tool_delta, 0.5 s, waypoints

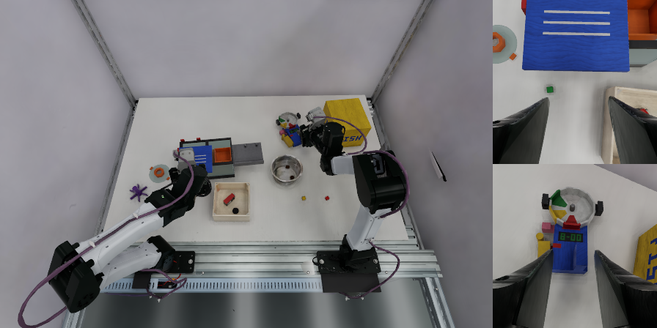R 212 850 661, -37 23 90, 90 -13 41, 44. L -193 827 426, -6 56 83, 99 -5 11, 63. Camera 966, -2 86 51, 100 2 0

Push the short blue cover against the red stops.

R469514524500498514499 L488495506501498504501
